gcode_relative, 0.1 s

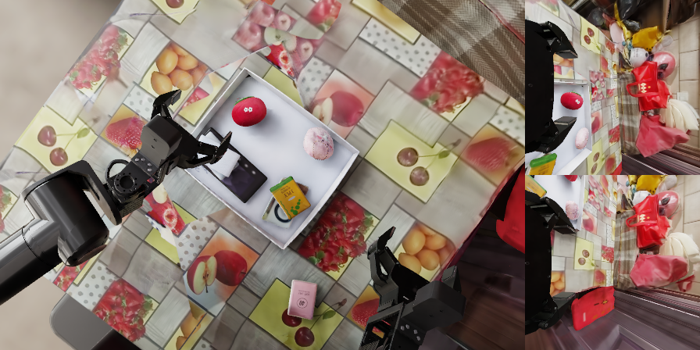R 471 -227 204, 83 11 -55, 14 -99 1, 107. L 412 191 144, 89 2 -46, 1 -100 -2, 107. Camera 372 33 937, 2 1 -100, 65 -76 0

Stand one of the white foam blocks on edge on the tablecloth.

T2 G91 G1 X-7.1 Y-5.0 Z-6.6 A-0.2 B-0.6 C0.7 S107.4
